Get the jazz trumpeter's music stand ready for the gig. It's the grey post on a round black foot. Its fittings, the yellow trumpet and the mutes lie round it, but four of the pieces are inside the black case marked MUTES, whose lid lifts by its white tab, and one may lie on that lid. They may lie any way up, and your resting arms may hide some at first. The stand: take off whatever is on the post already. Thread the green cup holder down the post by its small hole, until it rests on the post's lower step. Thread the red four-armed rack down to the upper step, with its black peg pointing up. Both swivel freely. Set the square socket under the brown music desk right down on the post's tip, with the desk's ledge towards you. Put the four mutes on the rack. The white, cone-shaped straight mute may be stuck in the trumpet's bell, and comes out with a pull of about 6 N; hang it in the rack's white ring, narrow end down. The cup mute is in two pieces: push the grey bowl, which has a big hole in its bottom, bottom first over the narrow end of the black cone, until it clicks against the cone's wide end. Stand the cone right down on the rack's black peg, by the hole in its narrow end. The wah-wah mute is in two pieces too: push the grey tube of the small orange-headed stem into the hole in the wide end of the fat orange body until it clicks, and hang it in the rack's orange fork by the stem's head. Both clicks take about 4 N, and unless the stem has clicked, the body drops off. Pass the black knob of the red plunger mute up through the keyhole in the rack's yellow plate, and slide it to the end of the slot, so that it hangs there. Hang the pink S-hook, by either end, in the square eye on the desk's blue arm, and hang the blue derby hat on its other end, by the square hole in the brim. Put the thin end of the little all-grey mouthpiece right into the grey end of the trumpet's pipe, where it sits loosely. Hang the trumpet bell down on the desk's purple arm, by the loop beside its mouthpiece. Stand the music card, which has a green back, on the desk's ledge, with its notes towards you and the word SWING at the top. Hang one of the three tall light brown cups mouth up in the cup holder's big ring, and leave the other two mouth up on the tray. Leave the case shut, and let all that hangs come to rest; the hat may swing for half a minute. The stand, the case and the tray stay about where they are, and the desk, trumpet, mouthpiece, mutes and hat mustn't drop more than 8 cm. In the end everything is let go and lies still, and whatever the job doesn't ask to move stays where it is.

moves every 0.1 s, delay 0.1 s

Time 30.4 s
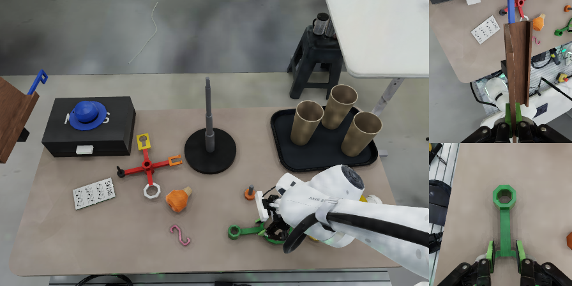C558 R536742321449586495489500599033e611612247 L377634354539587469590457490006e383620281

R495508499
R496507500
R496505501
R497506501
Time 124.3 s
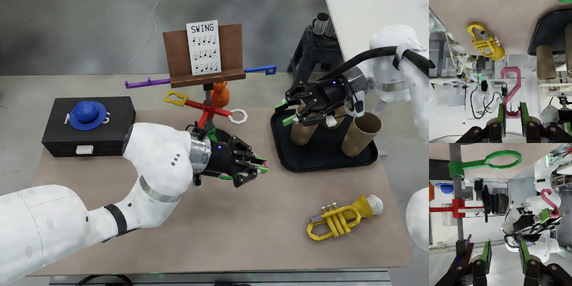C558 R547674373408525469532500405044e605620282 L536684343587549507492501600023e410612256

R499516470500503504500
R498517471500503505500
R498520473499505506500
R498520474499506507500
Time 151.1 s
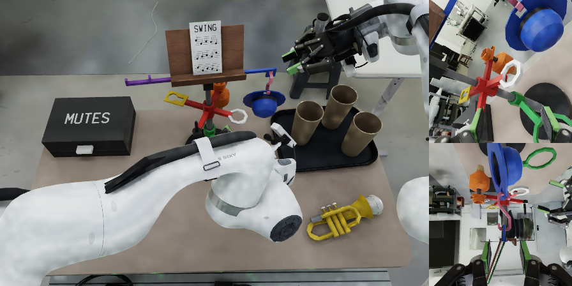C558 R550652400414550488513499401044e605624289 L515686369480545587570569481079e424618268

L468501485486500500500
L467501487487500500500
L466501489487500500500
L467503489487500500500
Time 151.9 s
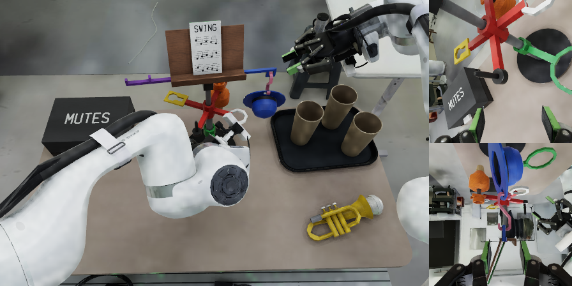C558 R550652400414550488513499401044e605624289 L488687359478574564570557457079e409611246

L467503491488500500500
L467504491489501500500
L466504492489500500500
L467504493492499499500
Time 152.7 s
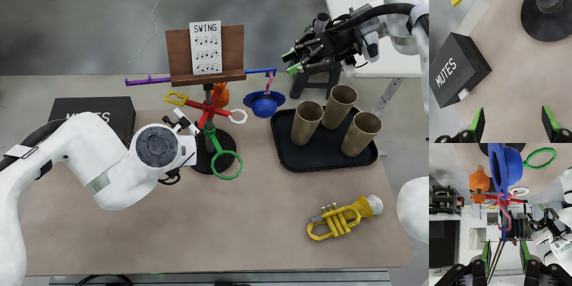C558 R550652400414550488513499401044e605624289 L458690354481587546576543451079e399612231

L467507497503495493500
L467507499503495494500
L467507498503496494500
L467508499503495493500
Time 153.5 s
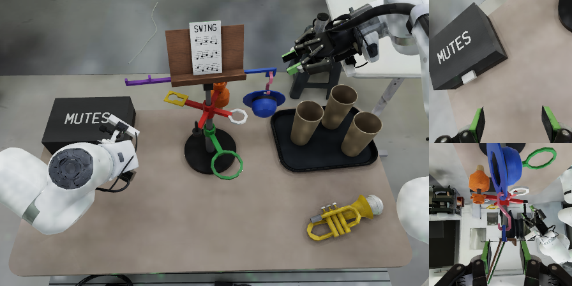C558 R550652400414550488513499401044e605624289 L432696353489585551588532466079e391617215

L468511505504495494500
L469512507504495494500
L469512507505495493500
L471512509505495493500
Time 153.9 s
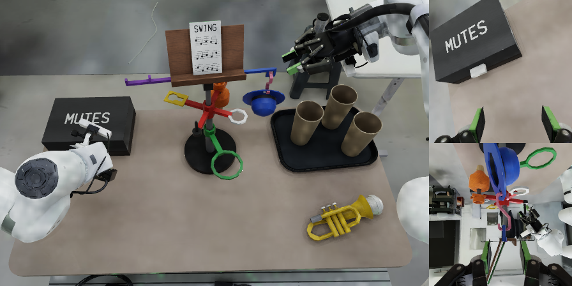C558 R550652400414550488513499401044e605624289 L418701356492583555594525475079e391618212

L471514510505495494500
L473516514504495494500
L475517517505494493500
L478518519505494493500
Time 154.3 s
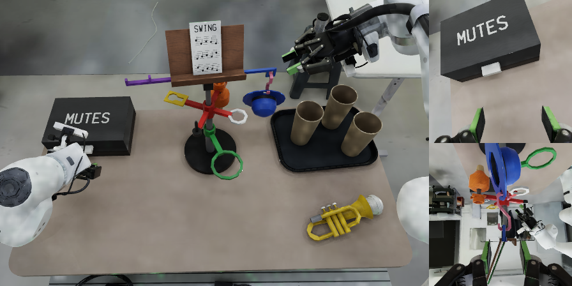C558 R550652400414550488513499401044e605624289 L406707361496580560598516485079e394617216

L480518520506495494500
L483518522506495493500
L484519524506494493500
L489518524505495495500
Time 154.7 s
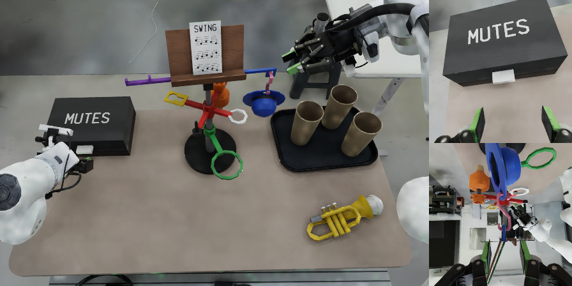C558 R550652400414550488513499401044e605624289 L398715369498575566600507495079e397612232

L494515521504496496500
L497511517503497496500
L497505509502498498500
L499505507
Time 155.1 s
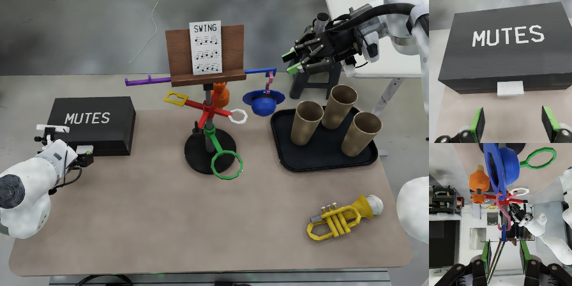C558 R550652400414550488513499401044e605624289 L395721377499572569600501501079e400610249

L500506507
L500508509
L499506508
L499504506
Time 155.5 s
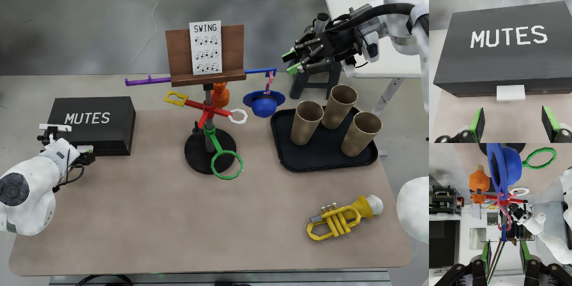C558 R550652400414550488513499401044e605624289 L395723380499572569600501501079e400611254

L499504505
L499505506501500499500
L499505506
L499503504
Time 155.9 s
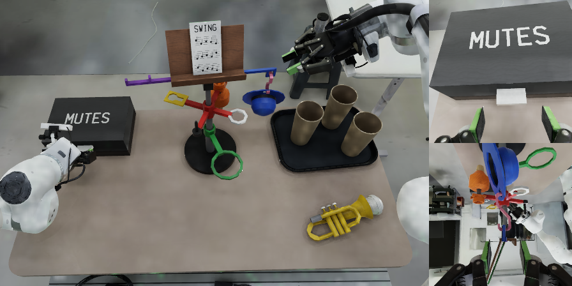C558 R550652400414550488513499401044e605624289 L395725382499572570600500501079e400611258

hold
hold
hold
hold
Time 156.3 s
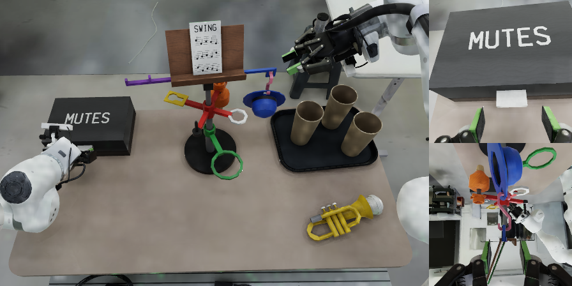C558 R550652400414550488513499401044e605624289 L395726383500571570600500501079e399612260

hold
hold
L500507505
L501513509
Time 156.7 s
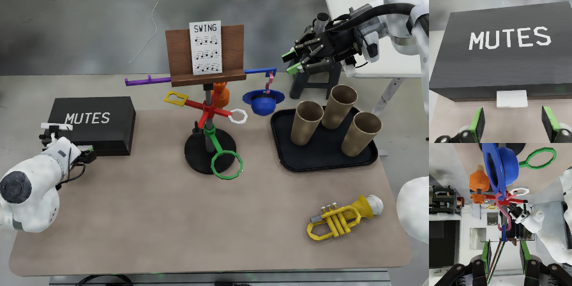C558 R550652400414550488513499401044e605624289 L394726383499571570600500501079e399612260

L502515512
L500508508
L499504506
L500504506
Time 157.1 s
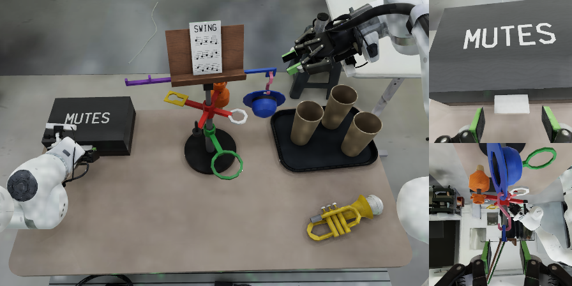C558 R550652400414550488513499401044e605624289 L395730386499571570600500501079e397613267

L501507507
L500506507
L500505506
L501505506
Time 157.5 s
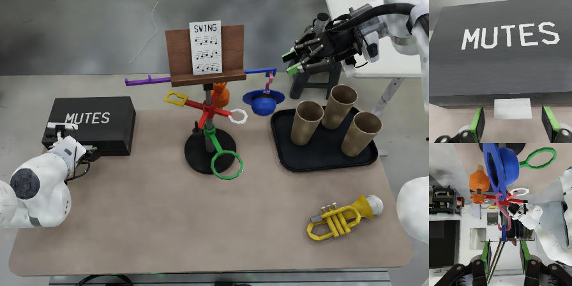C558 R550652400414550488513499401044e605624289 L394733388499571570600500501079e396614271

L501505506
L500503504
L500501502
L500500501500500500460
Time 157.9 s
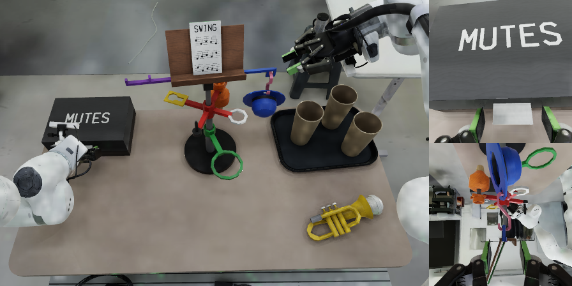C558 R550652400414550488513499401044e605624289 L395734390499571570600500501079e396615273

L500500501500500500460
L500501501500500500460
L500501500500500500460
L500501500500500500460
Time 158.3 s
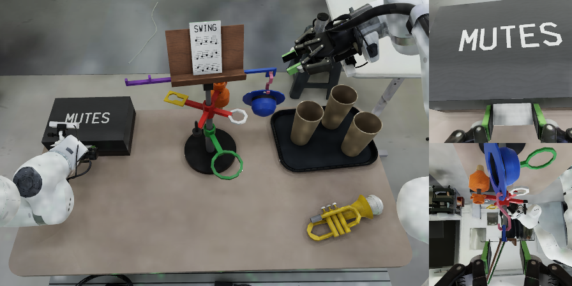C558 R550652400414550488513499401044e605624289 L395734390499571570600500501054e396615273

L500500500500500500460
L500500500500500500460
L500489503499500500460
L501478505497500500490
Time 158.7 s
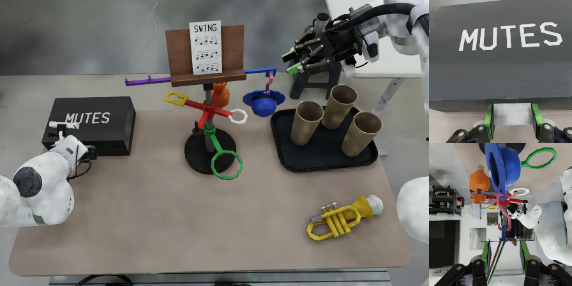C558 R550652400414550488513499401044e605624289 L395734390499572570600500501051e396615272

L501465510496500500490
L500461514497500500490
L499470514498499501490
L500479511498500500490
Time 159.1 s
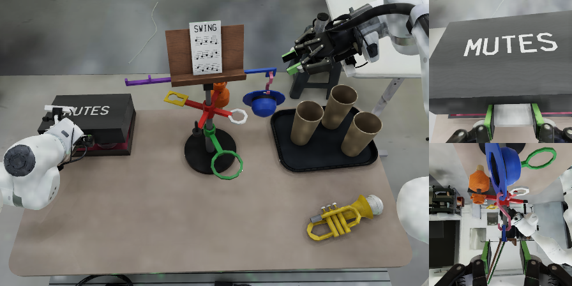C558 R550652400414550488513499401044e605624289 L395721394498575566600501502051e398612263

L500488507
L500478512497501498490
L500466523496501499490
L500459531495500499490
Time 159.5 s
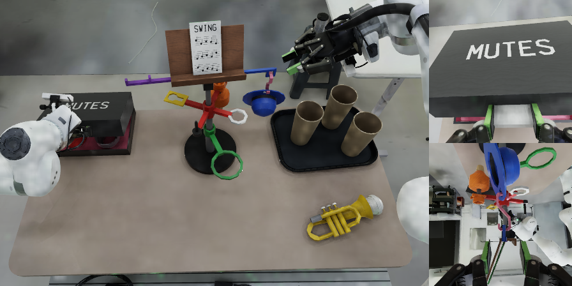C558 R550652400414550488513499401044e605624289 L395714398499577564600500501051e396612261

L500467531496500500490
L500475528497500500490
L500479529498500500490
L500480530497500500490
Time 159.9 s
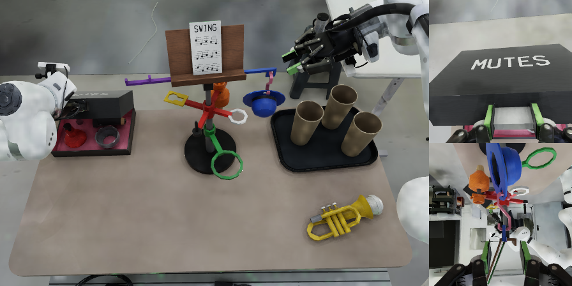C558 R550652400414550488513499401044e605624289 L394701410499581559600500501051e397612264

L500483531497500500490
L500485532497500500490
L500488533497500500490
L500490533496500500490
